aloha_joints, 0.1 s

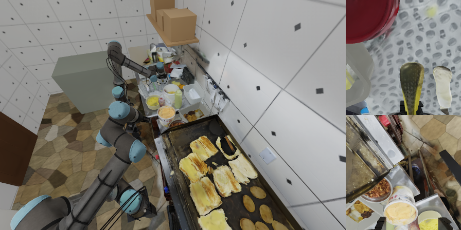R joints 126 -120 102 -99 -79 -19, 187 -146 550, 26 42 -87, -85 53 0, 65. L joints 85 -78 119 -138 -65 -82, 535 714 181, 15 42 -89, -98 21 -7, 12. Camera 203 -687 1232, 20 59 -78, 95 -32 0
[1.487, -1.366, 2.071, -2.407, -1.127, -1.427, 0.13, 2.206, -2.103, 1.776, -1.731, -1.385, -0.327, 0.75]

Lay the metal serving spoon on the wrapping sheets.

[1.617, -1.204, 2.003, -2.493, -1.088, -1.471, 0.00, 2.206, -2.103, 1.776, -1.731, -1.385, -0.327, 0.75]
